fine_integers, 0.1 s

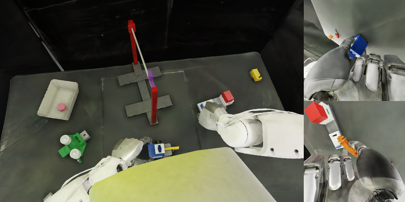R 394 -244 60, 32 -43 -84, -81 -59 -1, 12, tips -45 -86 194, -43 -105 195, -27 -77 97, -7 -79 92, 11 -86 82. L 308 18 32, -2 -50 -87, 100 -5 0, 42, tips -51 68 197, -52 122 197, -27 78 98, -5 80 94, 13 86 84. Camera 171 32 800, 41 -7 -91, -17 -99 0
39399,-24421,6029,24909,-12720,7322,1223,-4522,-8567,19429,-4310,-10529,19497,-2719,-7689,9666,-739,-7915,9165,1132,-8633,8150,30796,1801,3171,19751,18879,-5317,4188,-5135,6820,19696,-5193,12219,19725,-2657,7793,9848,-550,7956,9350,1251,8551,8410

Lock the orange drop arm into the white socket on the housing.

39409,-24414,6014,24912,-12732,7341,0,-4523,-8564,19431,-4309,-10529,19497,-2722,-7692,9663,-746,-7925,9154,1132,-8634,8150,30742,1812,3346,19756,18889,-5299,0,-5135,6820,19696,-5189,12210,19724,-2657,7793,9848,-545,7947,9360,1251,8552,8410
